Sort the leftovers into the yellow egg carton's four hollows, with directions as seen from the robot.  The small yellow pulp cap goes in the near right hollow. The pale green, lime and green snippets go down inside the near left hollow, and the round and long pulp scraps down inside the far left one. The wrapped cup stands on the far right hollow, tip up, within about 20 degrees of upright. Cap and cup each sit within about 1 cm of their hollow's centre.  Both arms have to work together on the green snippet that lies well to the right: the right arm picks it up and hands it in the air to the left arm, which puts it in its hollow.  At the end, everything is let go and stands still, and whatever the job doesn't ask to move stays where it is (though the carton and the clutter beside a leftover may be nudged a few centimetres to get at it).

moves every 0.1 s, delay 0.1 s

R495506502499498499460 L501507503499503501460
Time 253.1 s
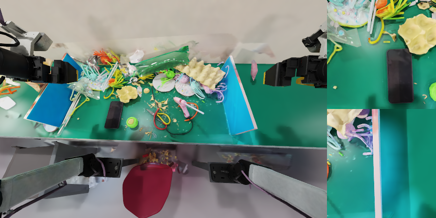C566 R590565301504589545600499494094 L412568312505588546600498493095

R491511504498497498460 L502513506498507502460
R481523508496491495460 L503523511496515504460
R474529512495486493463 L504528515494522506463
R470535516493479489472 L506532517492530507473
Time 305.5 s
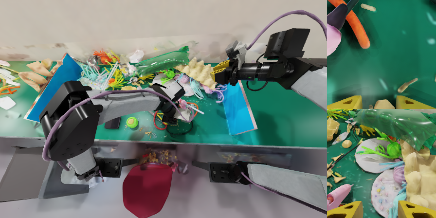C566 R550582328430549553560499580029 L515638295540591487472498404027

L494506498
L496504498499499502495
L498503499499499502495
L498503499500499502491
L498503500500500502491
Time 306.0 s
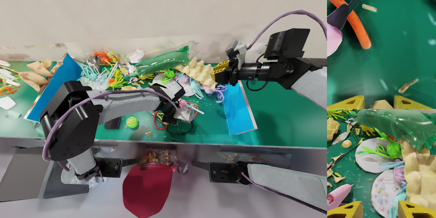C566 R550582328430549553560499580029 L515638296540591487473498404022

L498503500500500502491
L498503500500500502493
L498503500500500502493
L498503500500500502495
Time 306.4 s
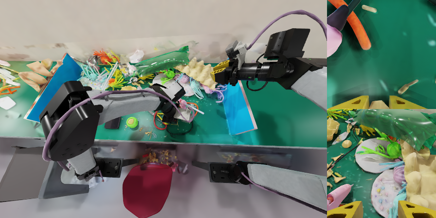C566 R550582328430549553560499580029 L515638295540591487473498404016

L494490502500500502506
L490477503
L491478503
L496478503
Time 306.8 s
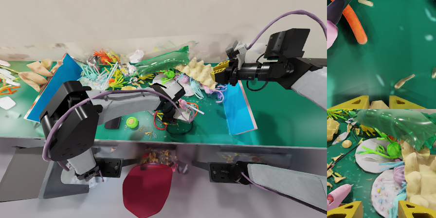C566 R550582328430549553560499580029 L513638295537592486473496404016

L500479504502501497500
L502479506502501496500
L503479506503501495500
L504479507503501495500
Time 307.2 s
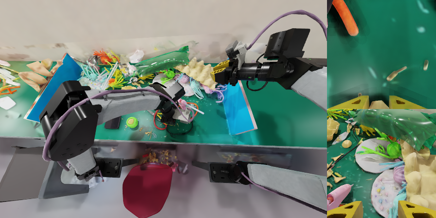C566 R550582328430549553560499580029 L512638294534593485473494404016

L504481505503500495500
L504484503502500496500
L503490501
L502497500
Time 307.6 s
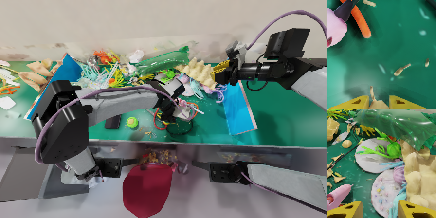C566 R550582328430549553560499580029 L513633296538592488473498404016

L500502498
L500502498
L500502498
L500502499
L499503499
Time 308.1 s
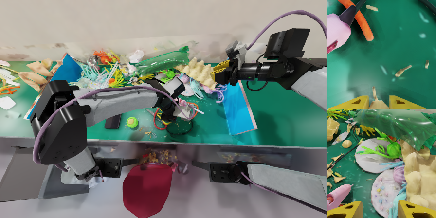C566 R550582328430549553560499580029 L513632296538592488473498404016

L499503499
L499503499
L499503499
L499503499
L499503499
L499503499
L499502499
L499502499
L499502499
L499502499
L496495501
L493486503
L477479511500498501500
L465472520500496502500
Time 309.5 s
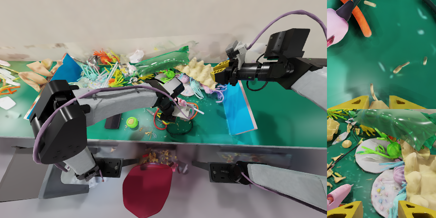C566 R550582328430549553560499580029 L511633296537592486474496404016

L448470531501488505500
L437473536500482509500
L430479538500476513500
L426484538499472517500
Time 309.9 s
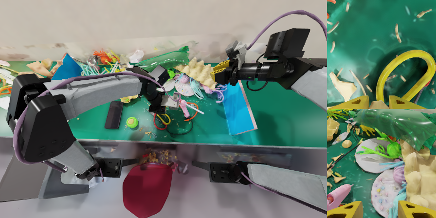C566 R550582328430549553560499580029 L495627307535593490489494401016

L425484539499468520500
L425483541499466521500
L424483541499466521500
L422488539497467521500
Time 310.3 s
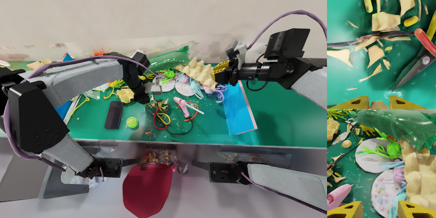C566 R550582328430549553560499580029 L473622321522598498522493403016

L423496535495472520500
L425500531494476518500
L436504524495485514500
L447506519496493510500
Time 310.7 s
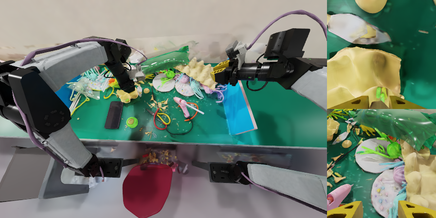C566 R550582328430549553560499580029 L450619335508600501551497414016

L465515511497499507500
L477523507497502505500
L488527504498503504500
L493530502499502504500
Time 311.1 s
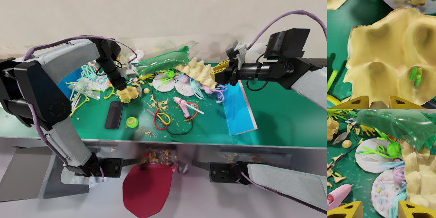C566 R550582328430549553560499580029 L438623339504600499557497418016

L496526502499502504500
L497521503500502504500
L497514505501502503500
L497510503500501503500
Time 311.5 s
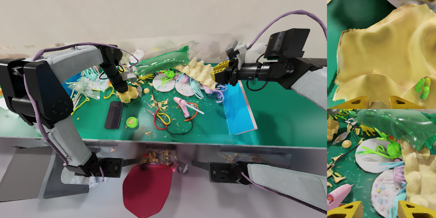C566 R550582328430549553560499580029 L438629339503600498556497417016

L496507502500501503500
L497507501499501503500
L497507501499501503500
L497507500499501504500
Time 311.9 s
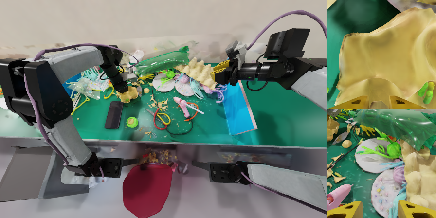C566 R550582328430549553560499580029 L438629339504600500556498417016

L497506500499501503500
L497503500
L498501500
hold
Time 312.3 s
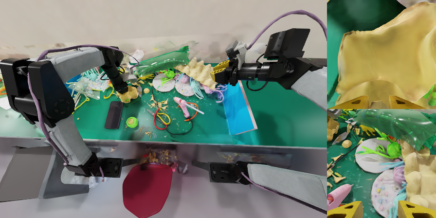C566 R550582328430549553560499580029 L437631339501600499555498417016

hold
hold
hold
L500492500500500500514
